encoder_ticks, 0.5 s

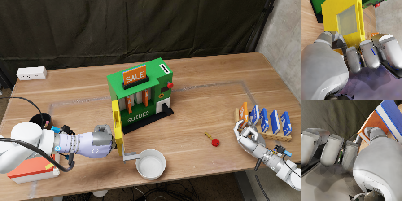R joints -26 -72 -95 -71 -155 -64 26, 493 -398 82, 91 -29 29, -29 -96 -4, 9, tips -57 -152 226, -55 -169 227, -30 -142 132, -9 -145 129, 10 -152 121. L joints -67 73 160 -109 109 12 45, 478 173 164, 83 -28 -48, -32 -95 1, 0, tips -47 169 208, -49 176 211, -24 157 120, -4 160 116, 15 165 107. Camera 35 94 876, 62 -11 -77, -18 -98 0
1756,1229,967,1238,282,1322,2345,9,-57,-152,226,-55,-169,227,-30,-142,132,-9,-145,129,10,-152,121,1290,2883,3869,811,3294,2182,2564,0,-47,169,208,-49,176,211,-24,157,120,-4,160,116,15,165,107

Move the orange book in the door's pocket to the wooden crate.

1741,1280,969,1315,287,1297,2341,0,-57,-151,226,-55,-168,227,-30,-142,132,-9,-145,129,10,-152,121,1292,2885,3874,815,3295,2178,2563,0,-47,169,208,-49,176,211,-24,157,120,-4,160,116,15,166,107
